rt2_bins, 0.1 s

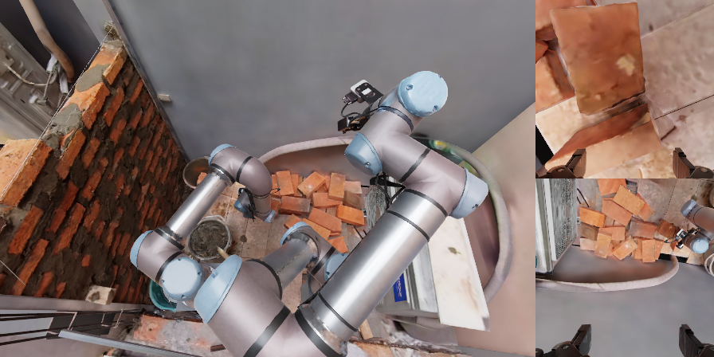R 372 -292 1044, 50 -1 -87, -1 100 -1, 88. L 567 77 150, 18 9 -98, -81 58 -10, 88. Camera -108 -19 1615, 49 0 -87, -2 -100 -1

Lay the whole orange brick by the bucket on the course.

0 128 128 128 128 128 128 0 129 128 127 128 128 127 0
